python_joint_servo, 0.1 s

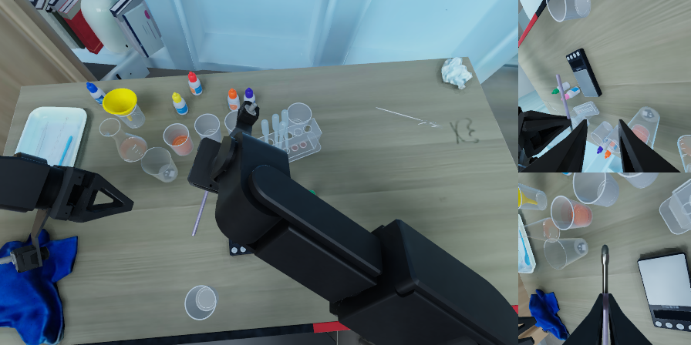R joints -55 8 58 -85 -85 -71 56, 505 39 130, 22 42 -88, -17 -87 -46, 5. L joints 64 -50 -77 92 -66 -13 61, 449 178 149, -2 -61 -79, 26 76 -60, 31. Camera 356 -42 566, 33 1 -94, 2 -100 0
right.servo_j([-0.960, 0.146, 1.019, -1.492, -1.479, -1.242, 0.980])
right.gripper.move(0.005)
left.servo_j([1.124, -0.877, -1.343, 1.608, -1.157, -0.233, 1.066])
left.gripper.move(0.031)

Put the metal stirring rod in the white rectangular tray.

right.servo_j([-0.942, 0.047, 0.951, -1.424, -1.405, -1.227, 0.983])
right.gripper.move(0.001)
left.gripper.move(0.032)
